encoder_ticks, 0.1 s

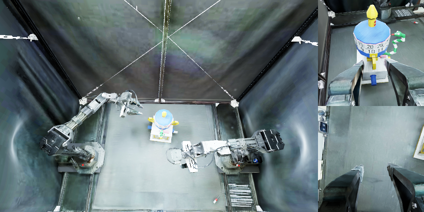R joints 7 -13 8 5 68 -2, -66 -93 278, -12 41 -90, 98 17 -6, 37. L joints 59 -11 22 -70 65 91, 218 120 308, -16 -90 -39, -99 16 3, 33. Camera -230 48 1236, 46 -3 -89, 0 -100 3
2127,1904,2144,2103,2824,2026,37,2716,1920,2303,1254,2784,3078,33

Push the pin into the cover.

2185,1897,2187,2087,2798,2057,38,2716,1920,2303,1254,2784,3078,33
